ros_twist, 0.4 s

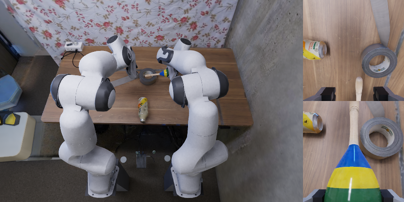R 611 -153 170, -2 26 -97, 100 10 0, 54. L 579 66 234, 3 -39 -92, 100 9 0, 42. Camera -185 -22 1163, 50 -1 -87, 0 -100 1

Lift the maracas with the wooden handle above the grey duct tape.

right_twist: {linear: {x: -0.030, y: 0.083, z: 0.002}, angular: {x: 0.00, y: 0.01, z: -0.01}}
right_gripper: {position: 0.044}
left_twist: {linear: {x: 0.000, y: 0.000, z: 0.000}, angular: {x: 0.00, y: 0.00, z: 0.00}}
left_gripper: {position: 0.042}
